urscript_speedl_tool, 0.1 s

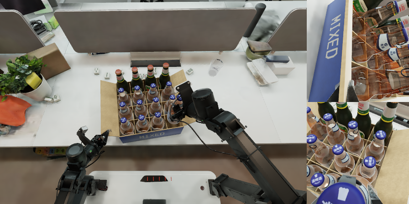R 103 590 323, -42 65 64, 84 1 55, 42. L -224 742 242, 40 37 84, 56 -82 9, 4. Camera 896, 0 87 48, 100 0 0

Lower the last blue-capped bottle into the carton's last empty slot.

speedl(in_tool([-0.040, 0.006, 0.034, 0.02, -0.07, -0.04]), a=5) # right
rq_move(255) # right
speedl(in_tool([0.000, 0.000, 0.000, 0.00, 0.00, 0.00]), a=5) # left
rq_move(255) # left
